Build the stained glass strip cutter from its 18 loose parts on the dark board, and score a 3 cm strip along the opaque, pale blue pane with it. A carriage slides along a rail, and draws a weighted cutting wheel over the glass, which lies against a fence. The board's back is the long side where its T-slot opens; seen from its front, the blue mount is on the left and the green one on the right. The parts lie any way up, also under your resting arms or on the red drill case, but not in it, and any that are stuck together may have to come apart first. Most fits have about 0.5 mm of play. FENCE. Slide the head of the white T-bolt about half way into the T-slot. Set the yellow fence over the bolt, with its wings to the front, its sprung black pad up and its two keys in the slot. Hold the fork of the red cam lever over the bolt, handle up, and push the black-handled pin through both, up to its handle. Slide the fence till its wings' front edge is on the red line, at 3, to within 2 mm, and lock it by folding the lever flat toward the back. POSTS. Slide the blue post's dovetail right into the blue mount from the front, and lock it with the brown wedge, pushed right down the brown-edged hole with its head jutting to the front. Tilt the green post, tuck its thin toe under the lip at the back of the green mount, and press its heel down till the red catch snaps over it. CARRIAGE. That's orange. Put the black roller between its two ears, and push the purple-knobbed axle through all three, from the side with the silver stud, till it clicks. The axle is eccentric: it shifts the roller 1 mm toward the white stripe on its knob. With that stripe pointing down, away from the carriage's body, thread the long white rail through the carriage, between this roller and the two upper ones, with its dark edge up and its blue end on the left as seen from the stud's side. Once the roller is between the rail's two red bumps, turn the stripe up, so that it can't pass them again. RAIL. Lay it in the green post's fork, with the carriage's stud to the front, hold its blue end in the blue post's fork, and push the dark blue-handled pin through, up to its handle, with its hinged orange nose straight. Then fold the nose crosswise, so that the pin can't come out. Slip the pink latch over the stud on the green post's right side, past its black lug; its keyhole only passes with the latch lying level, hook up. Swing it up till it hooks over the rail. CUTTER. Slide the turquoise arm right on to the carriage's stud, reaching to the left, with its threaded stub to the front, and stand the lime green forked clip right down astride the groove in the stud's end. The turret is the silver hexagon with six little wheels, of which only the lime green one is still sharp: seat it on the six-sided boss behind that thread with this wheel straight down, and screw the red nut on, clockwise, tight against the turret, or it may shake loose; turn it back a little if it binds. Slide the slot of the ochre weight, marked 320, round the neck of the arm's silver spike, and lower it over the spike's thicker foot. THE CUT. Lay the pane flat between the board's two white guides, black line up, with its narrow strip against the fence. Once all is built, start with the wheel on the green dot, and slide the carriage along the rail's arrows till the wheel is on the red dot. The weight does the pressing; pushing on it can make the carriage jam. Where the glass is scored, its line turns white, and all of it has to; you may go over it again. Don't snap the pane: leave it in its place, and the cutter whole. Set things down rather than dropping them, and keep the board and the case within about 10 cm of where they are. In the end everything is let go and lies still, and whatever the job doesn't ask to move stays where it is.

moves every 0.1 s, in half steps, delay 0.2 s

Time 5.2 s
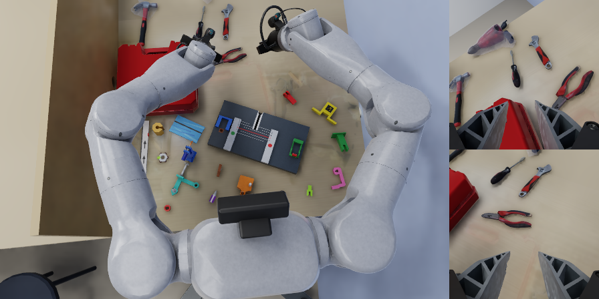C573 R533712413471583548586500552029e593645316 L481717418501565576588536468028e442641311

L390448533513478506500e573400496
L386442536515476506500e559412494
L386436538517476506500
L387436539517476506500
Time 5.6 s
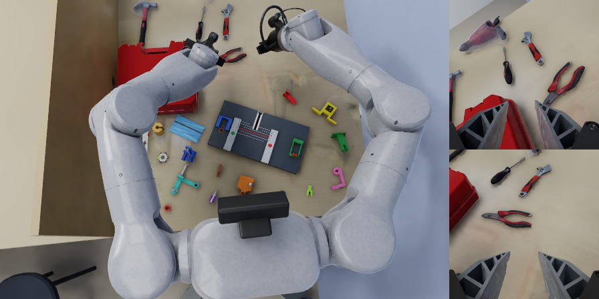C573 R533712413471583548586500552029e593645316 L483720417502567574588534466028e448635312

L403448531512478504500e529448492
L416462522510480501500e533452495
L413450530514482504500
L409448530514480504500
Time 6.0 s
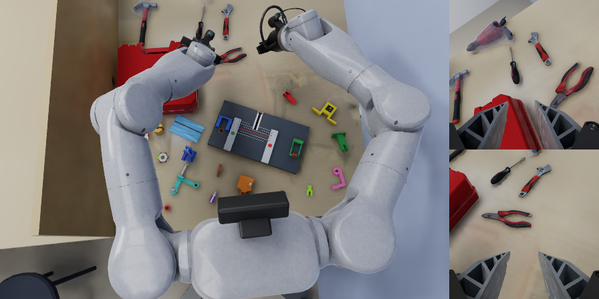C573 R533712413471583548586500552029e593645316 L480719418500566575588536469028e451630312

L409448530512480502500
L439466520508486501500
L458484510504490501500
L475494505502494500500
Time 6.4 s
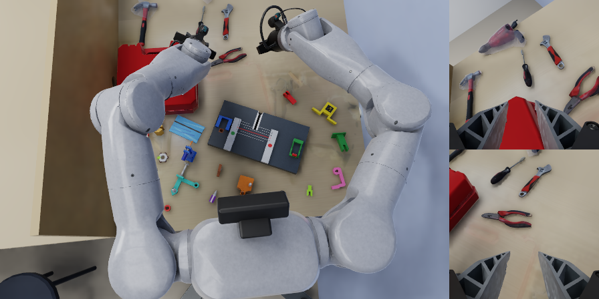C573 R533712413471583548586500552029e593645316 L473714421495563578589539474028e453627311

L484494502
L490496501
L496500499
hold
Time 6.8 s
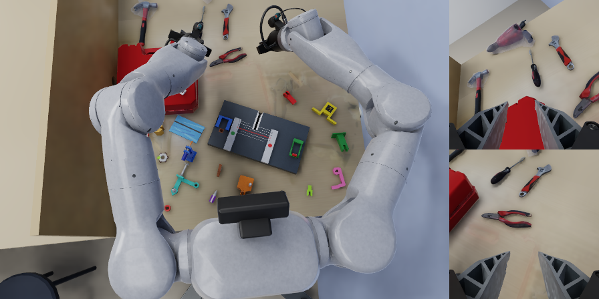C573 R533712413471583548586500552029e593645316 L469712421493562578589539478028e453626311

hold
hold
R492500499e498498502
R473502492502494502500e493492503
R448504483502486502500e485482508
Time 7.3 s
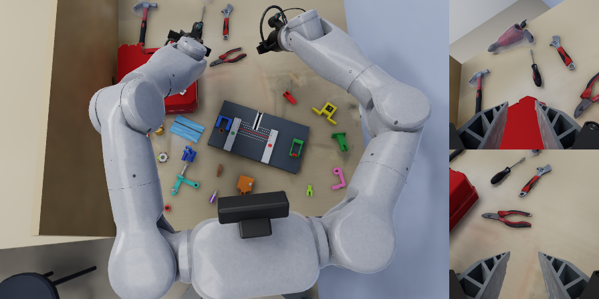C573 R533712413470583548586500552029e593645316 L469712421492562578589539478028e453626311

R430510470499478504500e476472511
R418510462501474504500e470462512
R423514457500474502500e464456511
R432518450500474500500e460450511
